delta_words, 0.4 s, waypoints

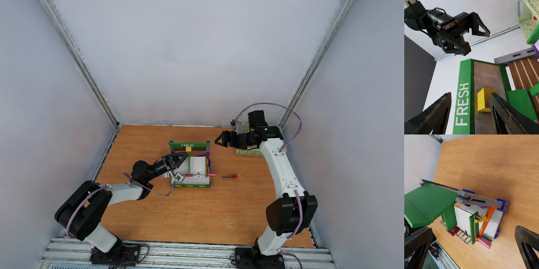R 101 614 452, -67 67 33, 74 61 28, 91. L -74 629 400, 88 -23 42, 0 88 48, 44. Camera 895, 0 77 63, 100 0 0

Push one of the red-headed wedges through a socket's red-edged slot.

R right 0 open 1 L left 12 up 20 near 14 tipnear 3 tipright 1 open 1
